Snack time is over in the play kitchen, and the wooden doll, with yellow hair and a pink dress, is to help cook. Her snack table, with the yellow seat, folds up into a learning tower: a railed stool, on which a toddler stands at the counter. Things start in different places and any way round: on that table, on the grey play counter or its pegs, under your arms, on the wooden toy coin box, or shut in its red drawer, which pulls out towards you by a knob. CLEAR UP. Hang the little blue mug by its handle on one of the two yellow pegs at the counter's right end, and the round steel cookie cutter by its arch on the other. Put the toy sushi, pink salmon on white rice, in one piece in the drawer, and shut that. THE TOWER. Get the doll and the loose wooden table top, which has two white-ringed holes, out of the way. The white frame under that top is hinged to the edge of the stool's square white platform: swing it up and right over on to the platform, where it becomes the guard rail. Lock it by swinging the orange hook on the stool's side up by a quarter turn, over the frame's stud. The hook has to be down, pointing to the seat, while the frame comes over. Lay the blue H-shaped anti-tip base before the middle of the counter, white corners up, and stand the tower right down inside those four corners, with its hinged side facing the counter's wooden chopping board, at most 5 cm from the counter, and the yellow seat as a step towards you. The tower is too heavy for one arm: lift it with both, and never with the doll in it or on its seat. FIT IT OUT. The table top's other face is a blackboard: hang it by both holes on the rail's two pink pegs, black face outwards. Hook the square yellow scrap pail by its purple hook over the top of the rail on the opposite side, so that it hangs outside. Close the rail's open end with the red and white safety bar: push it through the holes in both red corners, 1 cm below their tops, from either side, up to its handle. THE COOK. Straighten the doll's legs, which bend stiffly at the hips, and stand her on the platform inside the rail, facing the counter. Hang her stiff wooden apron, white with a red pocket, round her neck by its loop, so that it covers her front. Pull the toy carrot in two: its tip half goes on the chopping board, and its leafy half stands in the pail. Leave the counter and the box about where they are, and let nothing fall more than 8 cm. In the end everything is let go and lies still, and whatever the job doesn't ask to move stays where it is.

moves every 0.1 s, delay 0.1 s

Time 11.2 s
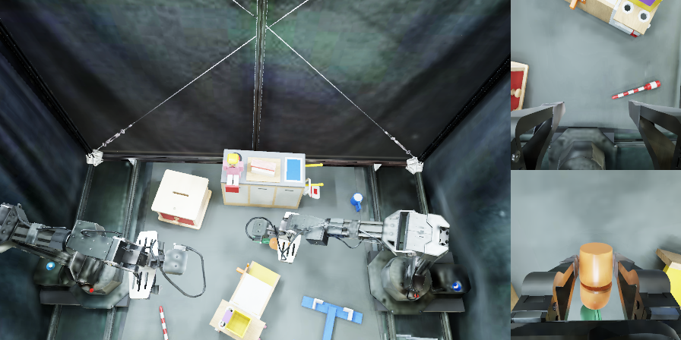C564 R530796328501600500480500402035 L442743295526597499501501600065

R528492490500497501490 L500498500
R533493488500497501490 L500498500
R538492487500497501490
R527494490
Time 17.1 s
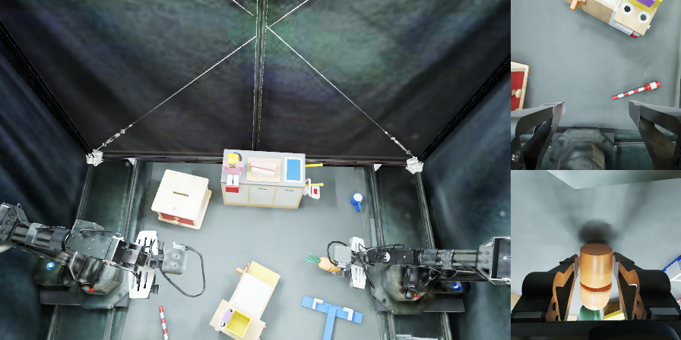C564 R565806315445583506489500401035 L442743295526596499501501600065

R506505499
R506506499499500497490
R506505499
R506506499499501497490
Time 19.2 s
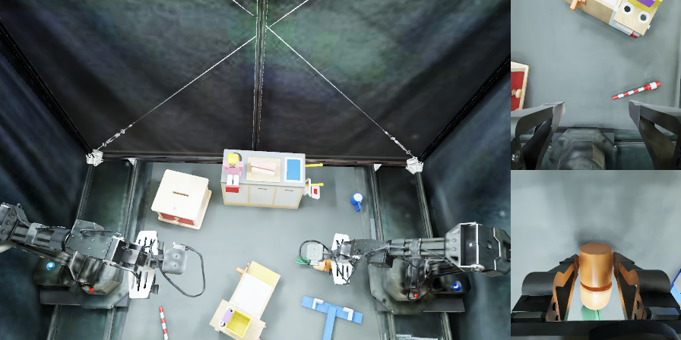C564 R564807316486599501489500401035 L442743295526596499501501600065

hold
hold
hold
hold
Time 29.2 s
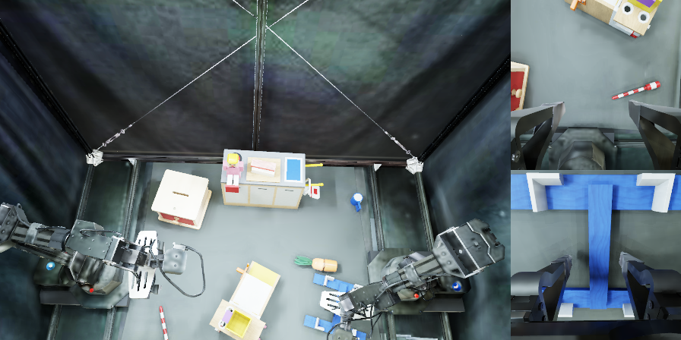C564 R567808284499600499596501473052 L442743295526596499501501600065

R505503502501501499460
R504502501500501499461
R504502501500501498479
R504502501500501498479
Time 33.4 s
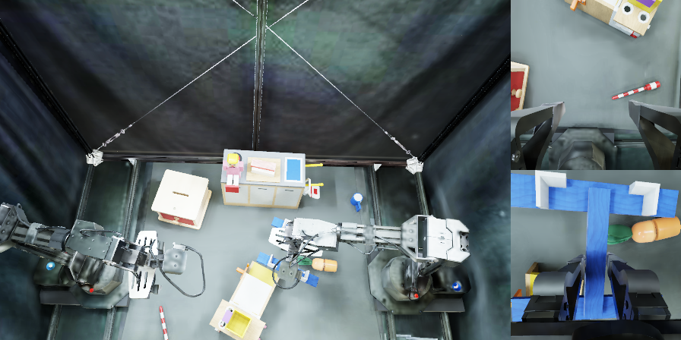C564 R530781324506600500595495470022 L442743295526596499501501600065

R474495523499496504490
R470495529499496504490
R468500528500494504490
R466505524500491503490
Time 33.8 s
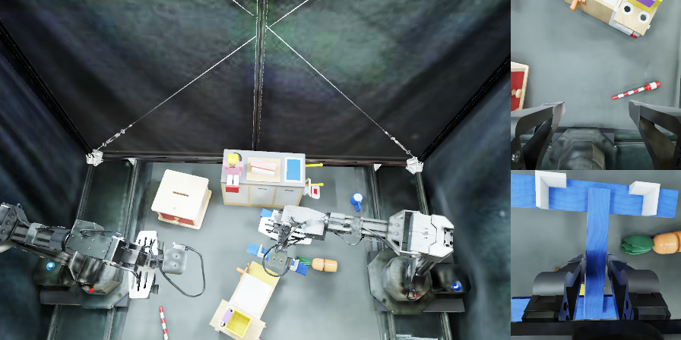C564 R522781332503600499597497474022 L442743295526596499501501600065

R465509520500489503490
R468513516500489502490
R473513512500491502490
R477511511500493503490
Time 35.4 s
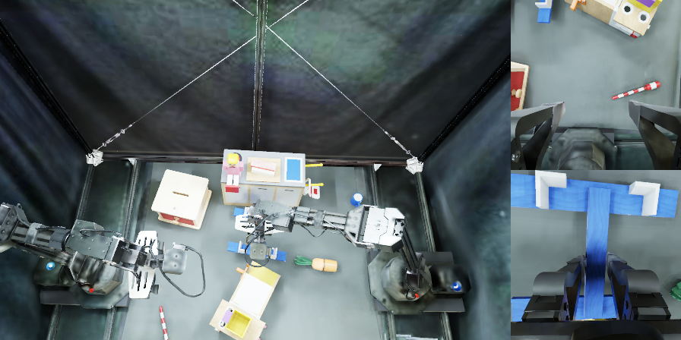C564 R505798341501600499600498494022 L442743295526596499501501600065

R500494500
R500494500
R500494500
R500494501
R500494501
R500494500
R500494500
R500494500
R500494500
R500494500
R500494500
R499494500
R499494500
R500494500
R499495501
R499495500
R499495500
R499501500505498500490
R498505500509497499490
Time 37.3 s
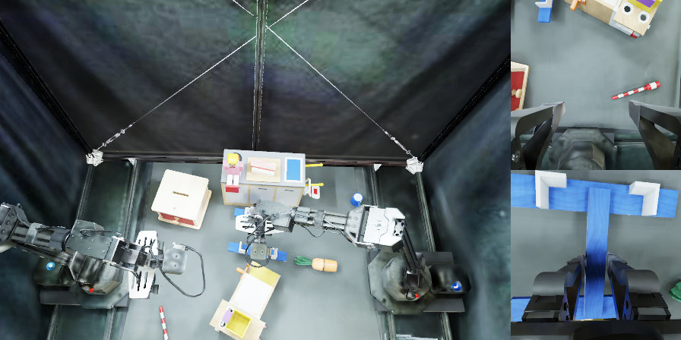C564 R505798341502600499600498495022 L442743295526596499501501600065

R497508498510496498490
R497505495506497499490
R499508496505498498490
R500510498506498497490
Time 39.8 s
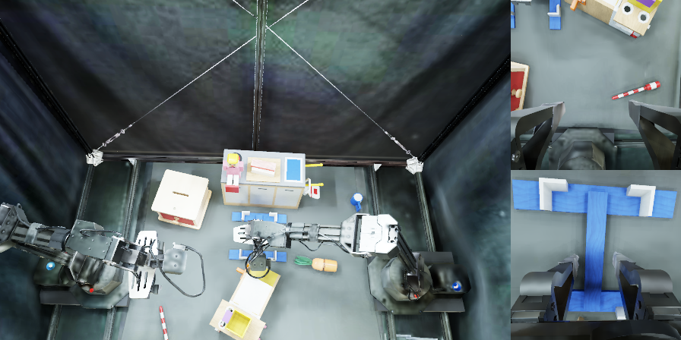C564 R504804341505598519600494502037 L442743295526596499501501600065

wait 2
R500486499
R500472499
R497460489497503502500
R493454478494505505500
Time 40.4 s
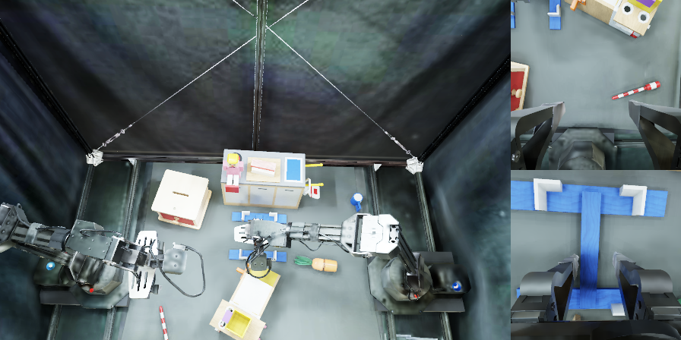C564 R506801340508598519600492500037 L442743295526596499501501600065

R492460468491506506500
R492466463489507506500
R491469461489507507500
R493476474493505506500
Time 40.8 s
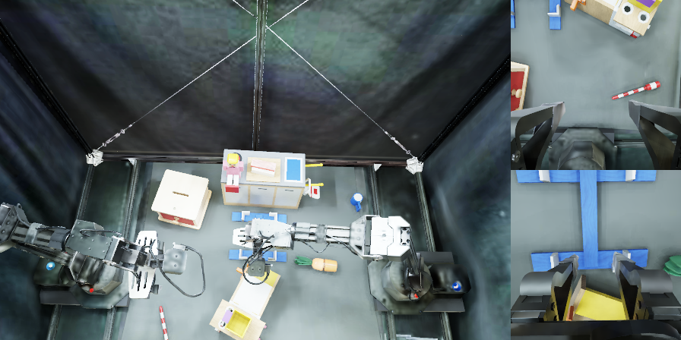C564 R505791330506600507600495493037 L442743295526596499501501600065

R492476473492505506488
R493475470490506505488
R492471463489507506493
R493477473492505505500
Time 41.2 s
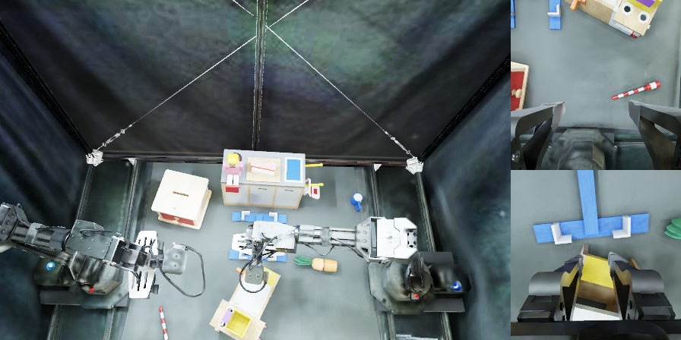C564 R504785320503600497599497486026 L442743295526596499501501600065

R493476472492505506500
R493475469491507506500
R493470463489507507500
R495478472492504505500
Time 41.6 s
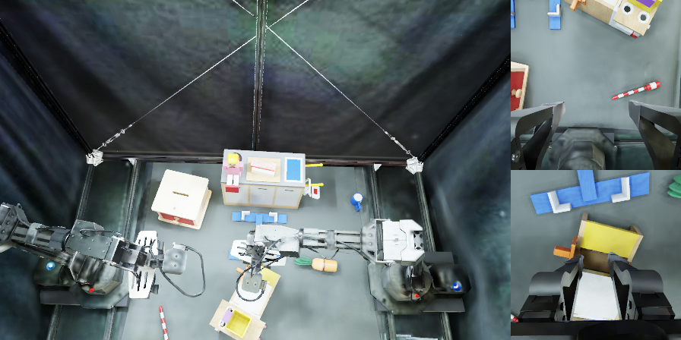C564 R503780310498599486598499478026 L442743295526596499501501600065

R495478472492505505500
R495475469490507505500
R495472462488507506500
R496478473492505505500
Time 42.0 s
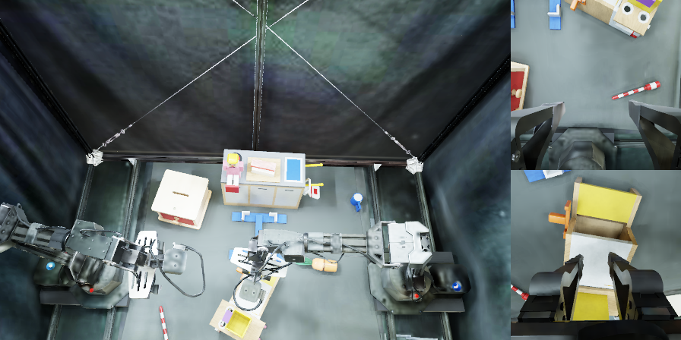C564 R502774299493597476596500471026 L442743295526596499501501600065

R496479473492505505500
R496478468490506505500
R495475462488507505500
R497479471491505504500
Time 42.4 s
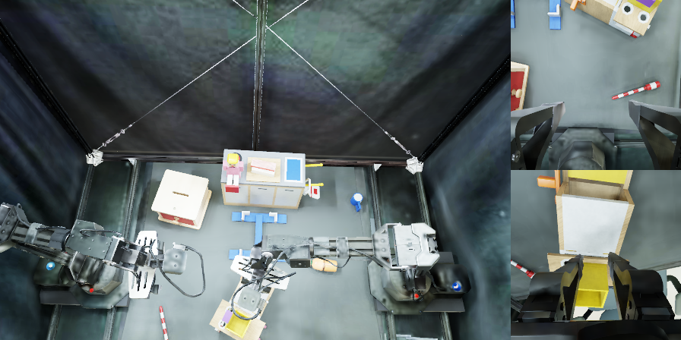C564 R501769289487594467593500464026 L442743295526596499501501600065

R497483470491505504500
R496484471491506505500
R495484469491506505500
R496485472492504504500
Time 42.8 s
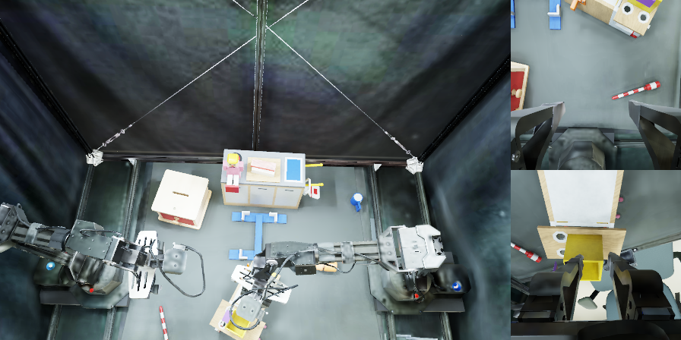C564 R500765281483590460591499459026 L442743295526596499501501600065

R496493480495503503500
R496499486497502502500
R496503490498501502500
R497504492
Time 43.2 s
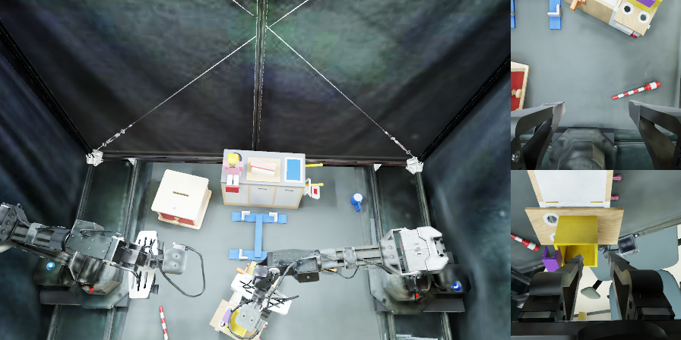C564 R499764273479587456589499455026 L442743295526596499501501600065

R496505493
R496507493
R497506493
R497506493
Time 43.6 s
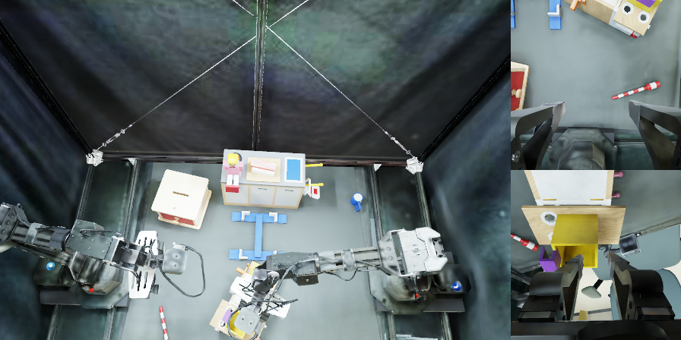C564 R498766272478587456589500455026 L442743295526596499501501600065

R497504495
R498502496
R499500497
R499499497
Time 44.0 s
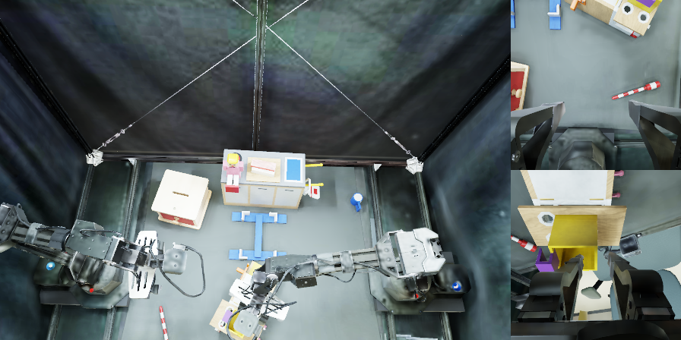C564 R497768270478587456589500455026 L442743295526596499501501600065

R499499497
R499500498
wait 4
R499505497
R498510495
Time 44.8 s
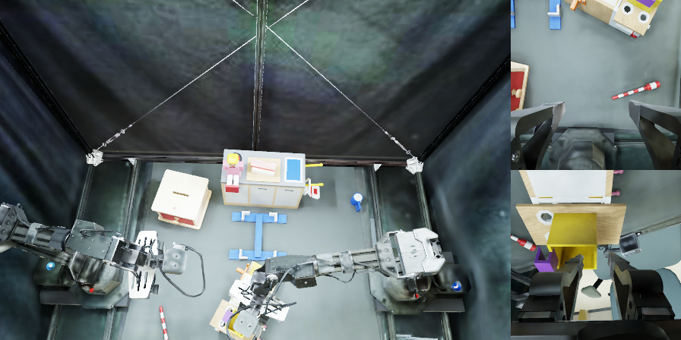C564 R497768270478586455589499455026 L442743295526596499501501600065

R498512494
R499507495
R499507496
R499507496
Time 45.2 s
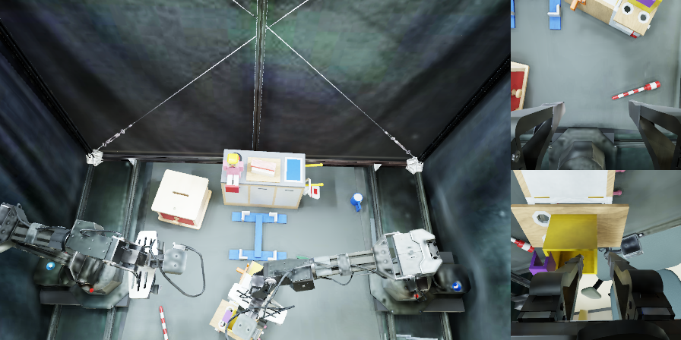C564 R496771268477586455589500455026 L442743295526596499501501600065

R499507495
R499508495
R499508496
R499505497
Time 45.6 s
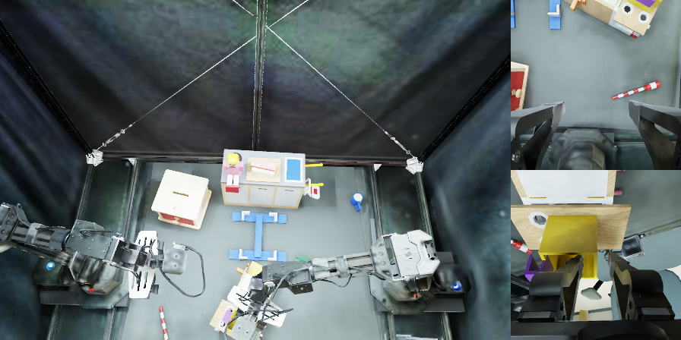C564 R496773267477586455589500455026 L442743295526596499501501600065

R500502498
hold
R500501500500500500474
R500501499500500500474
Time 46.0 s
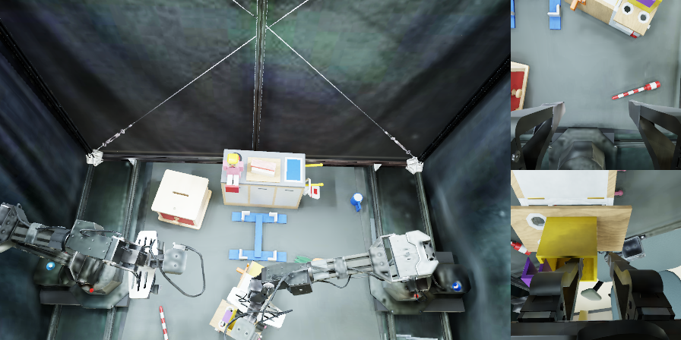C564 R495774266477586455589500455026 L442743295526596499501501600065

R501501500500500500488
hold
hold
hold
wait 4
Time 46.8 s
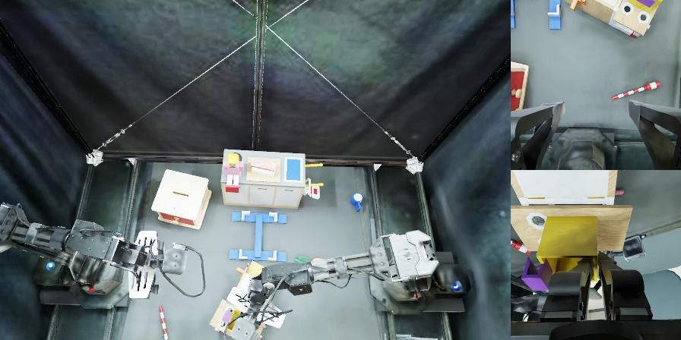C564 R495774266477586455589500454003 L442743295526596499501501600065

hold
R501488500
R501475500
R508469511
R514466520499501503498
R513473522499502503498
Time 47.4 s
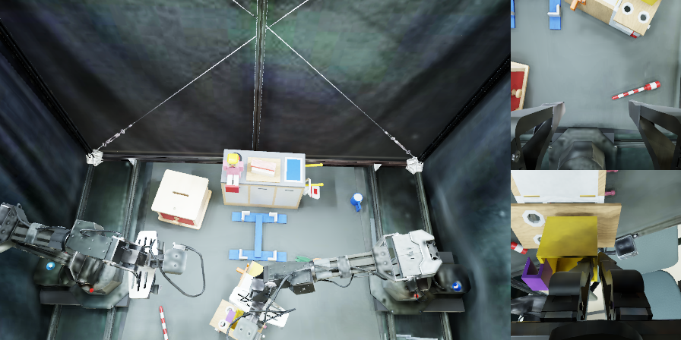C564 R499770267480587455590498456003 L442743295526596499501501600065

R516484529500503502498
R521491531
R524493533
R518494526
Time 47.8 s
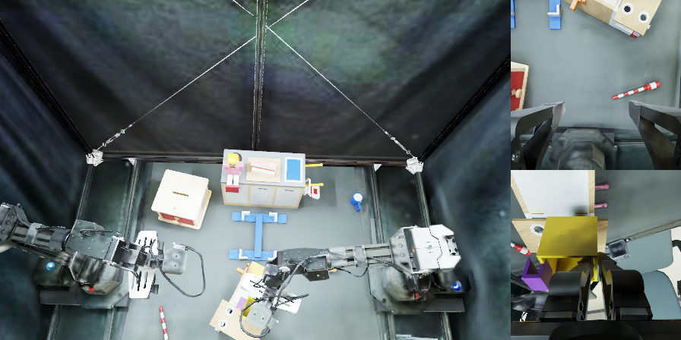C564 R506766275479587455590499456003 L442743295526596499501501600065

R518495527499503501498
R521495529
R525496533
R518496527500503501498
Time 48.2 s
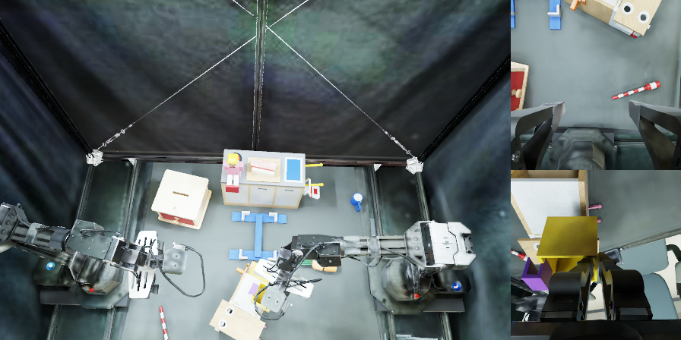C564 R514766284478587455589499455003 L442743295526596499501501600065

R519498526
R522499527
R525500532
R518500527499503501498
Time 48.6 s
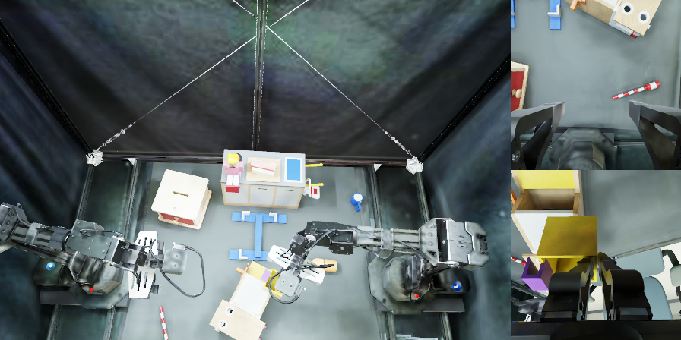C564 R522766293478587455589500455003 L442743295526596499501501600065

R519503525
R522505526
R526506532
R519504526499503500498
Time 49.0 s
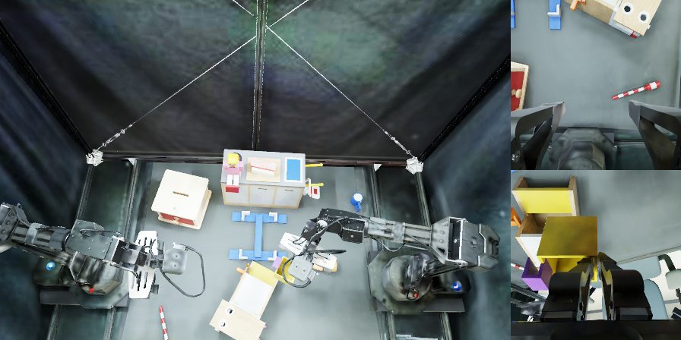C564 R530767302476586455589500454003 L442743295526596499501501600065

R519506525499503499498
R522509525
R525510531
R519508525499503500498
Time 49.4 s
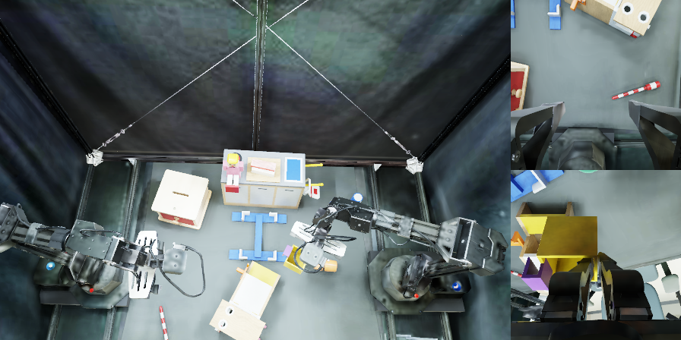C564 R537769310476586455589500454003 L442743295526596499501501600065

R519510524
R522512525
R525514530
R520511525499503499498
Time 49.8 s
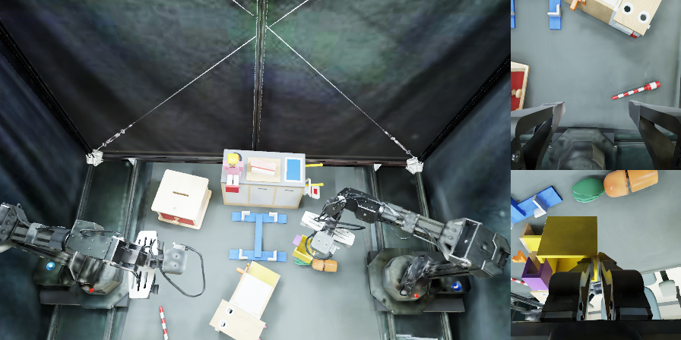C564 R545773320475586455588501453003 L442743295526596499501501600065

R520512524499503499498
R523515525
R527517530499502498498
R521513524499502498498
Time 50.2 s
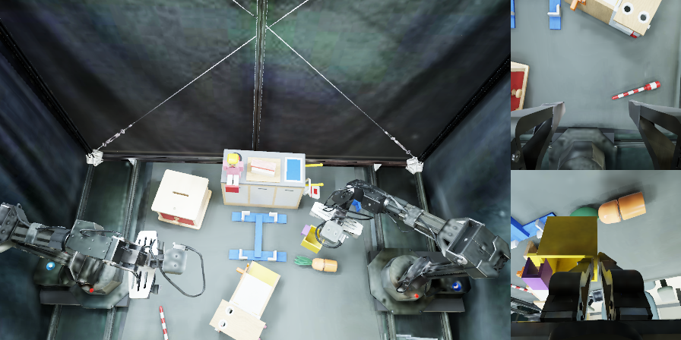C564 R552776327474586456588502452003 L442743295526596499501501600065

R521515522498502498498
R520516520
R521516522498502499498
R518514519498502499498
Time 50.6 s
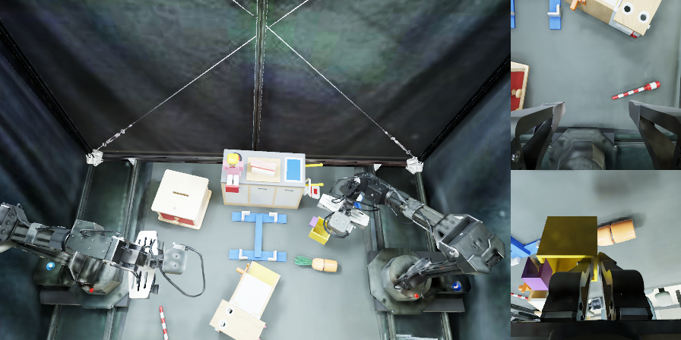C564 R560781336474586456587502451003 L442743295526596499501501600065

R514511513
R508513508
R504514504
R503514503
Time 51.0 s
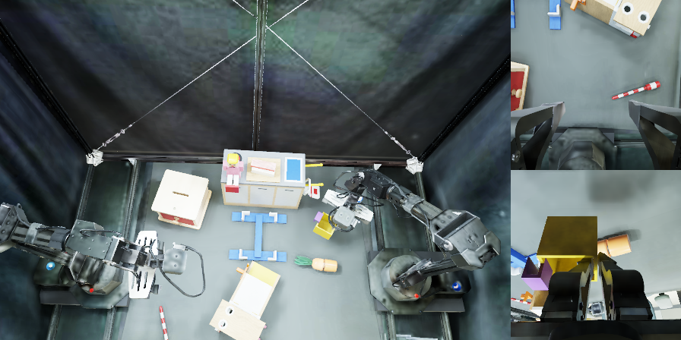C564 R563784340474586456587501450003 L442743295526596499501501600065

R503513502
R502512502
R502511502
R503511503
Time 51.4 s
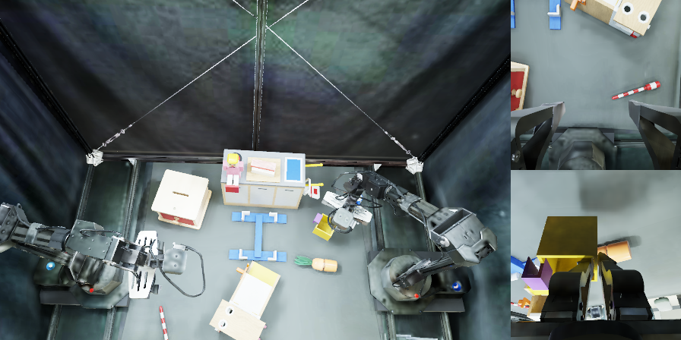C564 R563788340474586456587501451003 L442743295526596499501501600065

R502509502
R502507502
R502504501
R502503501
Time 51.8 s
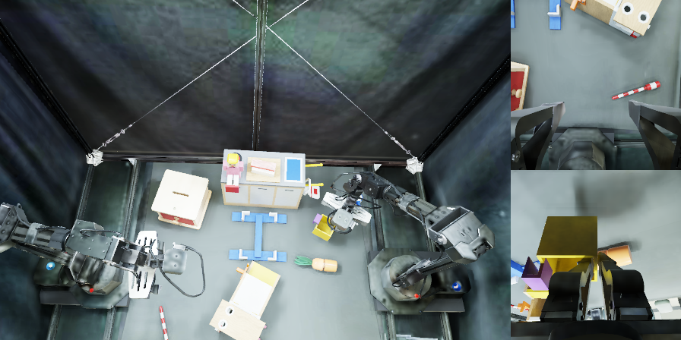C564 R564790340474586456587501451003 L442743295526596499501501600065

R502503501
R501502502
R502503501
R502503501
R502503502
R502503502
R502503501
R502503501
R502502501
R502502501
R502510501
R502517502
R502520503
R502518503
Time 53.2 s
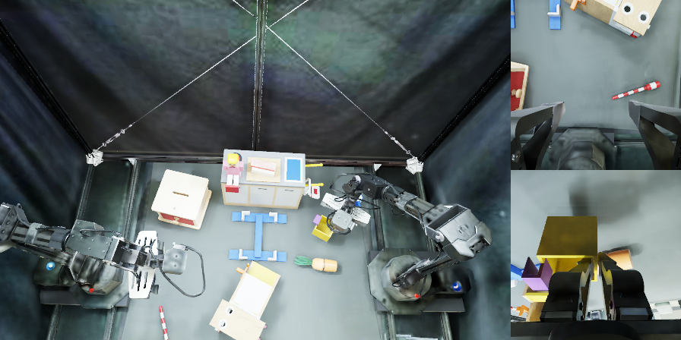C564 R564793341474586456587501451003 L442743295526596499501501600065

R502515502499502499498
R502511501
R502510501
R503510501
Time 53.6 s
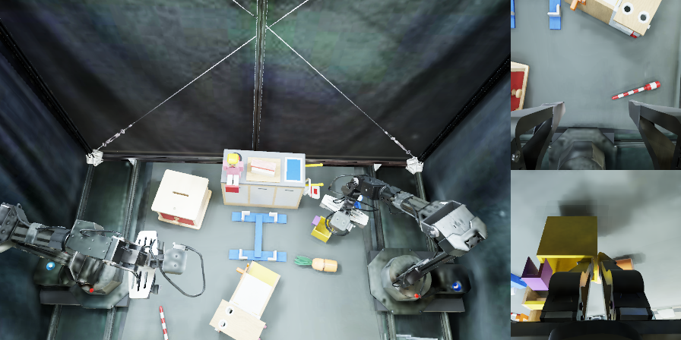C564 R564797341474586457587501450003 L442743295526596499501501600065

R503511501
R503511501
R502510500
R502507501
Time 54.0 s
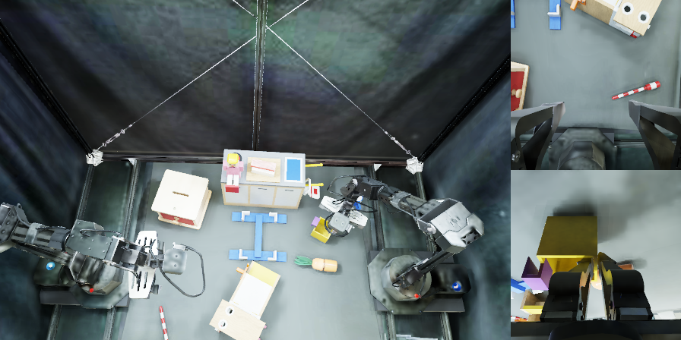C564 R564800341474586457587501450003 L442743295526596499501501600065

R503505500
R503504500
R503503500
R503503500
R502503500
R503503500
R503503500
R503503500
R502503501
R502503501
R502502501
R502502501
R502502501
R502502501499502499517
R502502501499502499517
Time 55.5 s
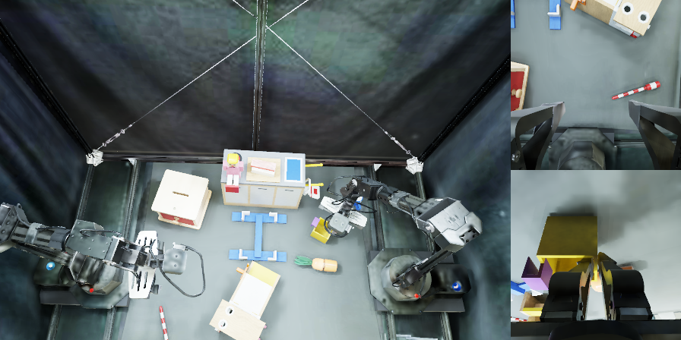C564 R564801341474586457587501450005 L442743295526596499501501600065

R503502500498502499513
R503502500
R503502501
R503503500
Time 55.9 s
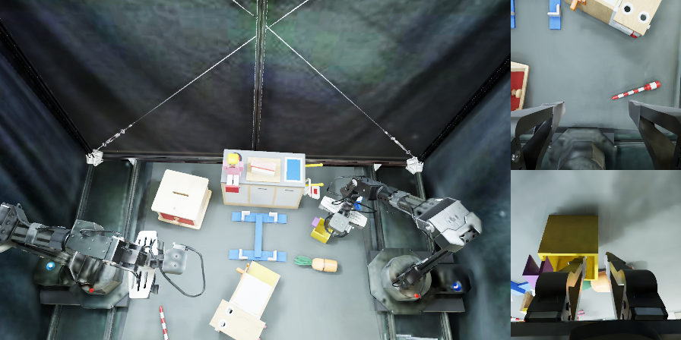C564 R564801341474586457587501450019 L442743295526596499501501600065

R502502501
R506489507 L501508502505506504465
R510477513 L502515504510512506465
R508465508500506499500 L501518504512514508478
R504461501501511498500 L500519504512514508495
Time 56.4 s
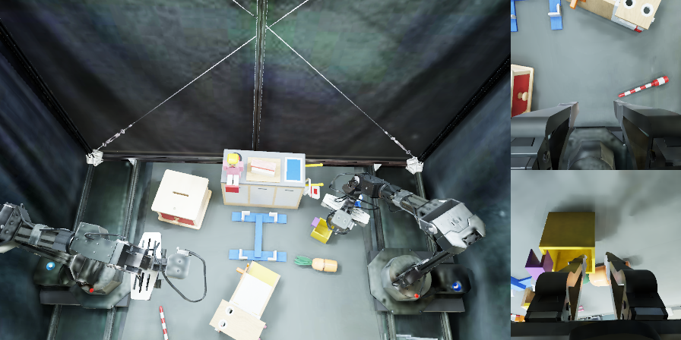C564 R565798342474586456587500450019 L442745296524597502507496600036

R501468496501510498500 L499516504510511507500
R499472487501511497500 L499515505509511506500
R496473478501514496500 L499515505509512507500
R495477477501513496500 L499513504509510507500
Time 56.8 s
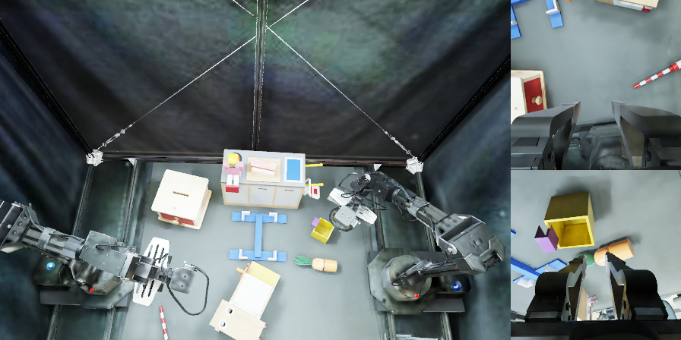C564 R566784340470588463578500437019 L443751297517598512525484596031

R496478475500513497500 L499513504509510507500
R496476474500515496500 L499514505510512507500
R496479476500513496500 L499513505509511507500
R495478475500513496500 L499513505509511507500
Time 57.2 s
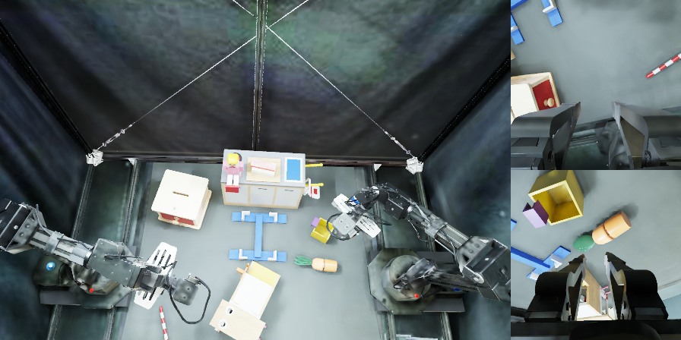C564 R564776332468590470566499425019 L443754298512597519537477590031

R495477475500515496500 L499512504509512507500
R496479477501513496500 L498511504508511507500
R495478477501513496500 L499511504509511507500
R493474477502514496500 L499511505510512507500
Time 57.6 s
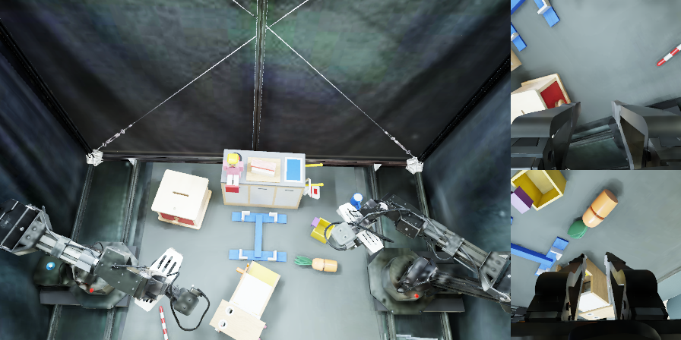C564 R563767322467592477551497414019 L443759299508596528553472580031

R492475480502512497500 L499510505509511507500
R491474479502512497500 L498510505509511507500
R491472479502515497500 L498510505509511508500
R491474480502513497500 L498509505508510507500
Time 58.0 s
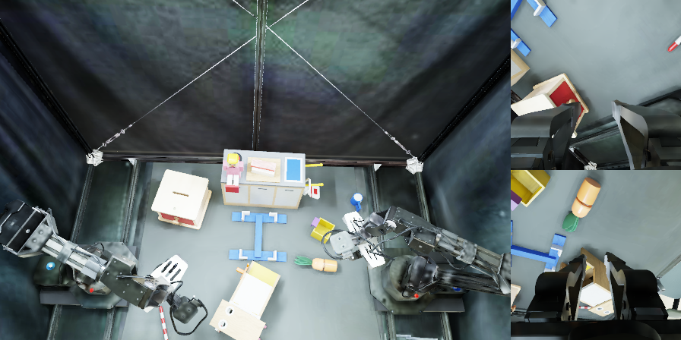C564 R563760314468593484537496407019 L443762300506593535564469570031

R491474479502512497500 L499508504508511507500
R490471478503515497500 L500509504509512507500
R490473480503513497500 L499508504509511507500
R490473479503512497500 L499507504509511507500
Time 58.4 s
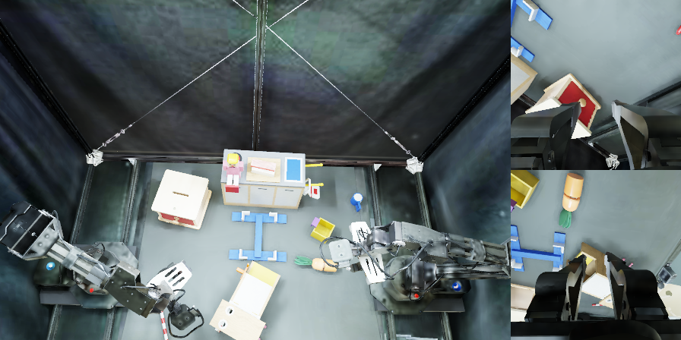C564 R561750304470595492517497401019 L443765301504590544577469555031

R488472478503515496500 L499507505510512508500
R489475479503513497500 L499507504509510507500
R490485488502506498500 L499507504509512508500
R492493498502503499500 L500507505511514509500
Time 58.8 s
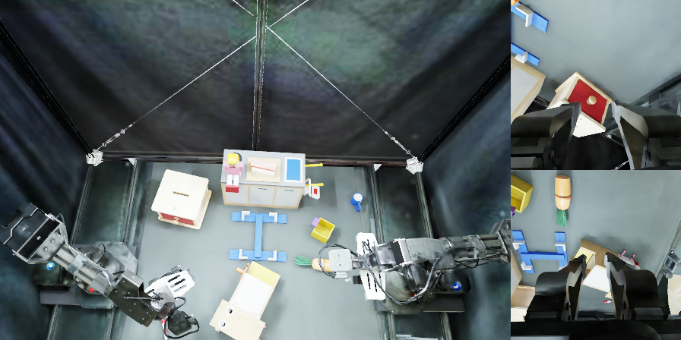C564 R560741296473596498502499400019 L444767302504585552587471541031

R493497503501503499500 L500508505512516511500
R493498503 L501507504513516511500
R492498502 L501507504513516511500
R492498502 L502507503513516511500
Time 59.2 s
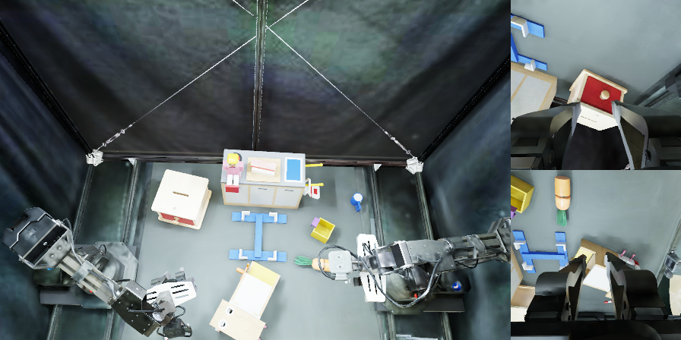C564 R560740296473596499501499400019 L445770303505578562596478519031

R492499502 L501506503513516511500
R493499502 L502505503514516511500
R493499503 L502504502514516511500
R493499503 L502504502514515511500
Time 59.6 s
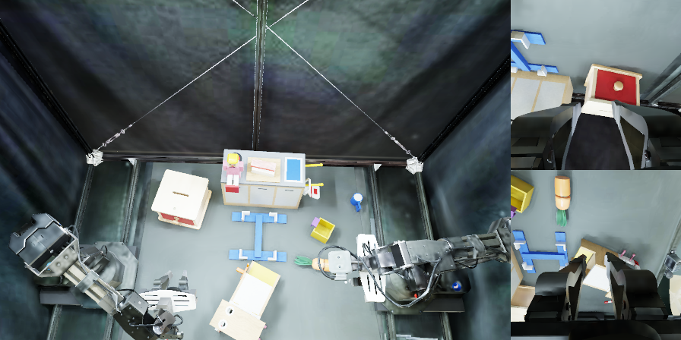C564 R560740296474596499501499400019 L446772303509570571599490497031

R493499502 L502504501514515511500
R493499502 L502504501514515511500
R493499503 L502504501514515512500
R493499502 L502503501514515512500
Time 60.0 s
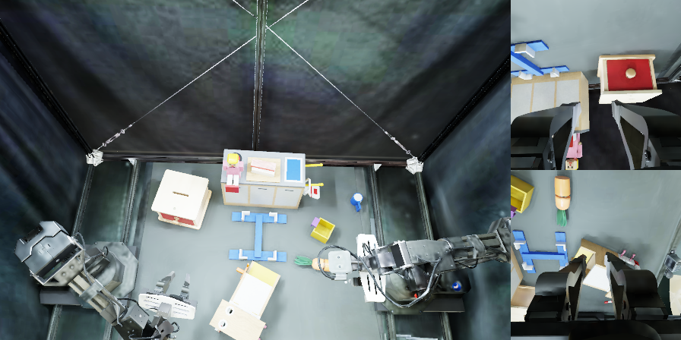C564 R560740296474596499501499400019 L448774302515560578597505477031

R493499502 L503502500515515511500
R493499502 L503502499515515511500
R493499502 L502502498515515511500
R493499502 L503502497515515511500
